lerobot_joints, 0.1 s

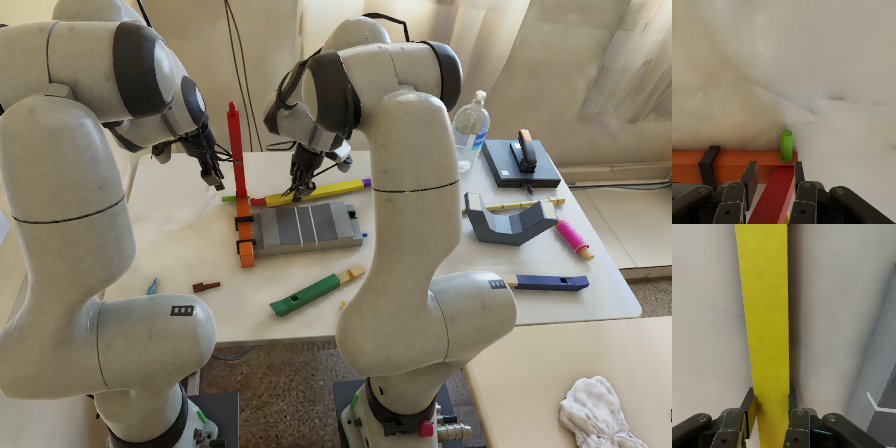R joints 11 35 -2 -111 30 143 64, 603 -67 18, -4 26 -96, -98 -20 -1, 28. L joints 6 23 -10 -119 -19 143 -83, 587 125 89, 2 -25 -97, 100 8 0, 34. Camera -317 -1 922, 66 -13 -74, -12 -99 7
{"right_j1.pos": 11.3, "right_j2.pos": 35.3, "right_j3.pos": -2.4, "right_j4.pos": -110.9, "right_j5.pos": 29.6, "right_j6.pos": 142.7, "right_j7.pos": 63.6, "right_grip.pos": 32, "left_j1.pos": 5.7, "left_j2.pos": 23.5, "left_j3.pos": -10.3, "left_j4.pos": -119.1, "left_j5.pos": -18.8, "left_j6.pos": 142.9, "left_j7.pos": -82.9, "left_grip.pos": 39}

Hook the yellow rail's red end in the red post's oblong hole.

{"right_j1.pos": 12.1, "right_j2.pos": 31.7, "right_j3.pos": -3.5, "right_j4.pos": -112.4, "right_j5.pos": 28.2, "right_j6.pos": 140.1, "right_j7.pos": 65.4, "right_grip.pos": 0, "left_j1.pos": 6.9, "left_j2.pos": 13.7, "left_j3.pos": -10.6, "left_j4.pos": -127.3, "left_j5.pos": -23.1, "left_j6.pos": 142.1, "left_j7.pos": -83.6, "left_grip.pos": 39}
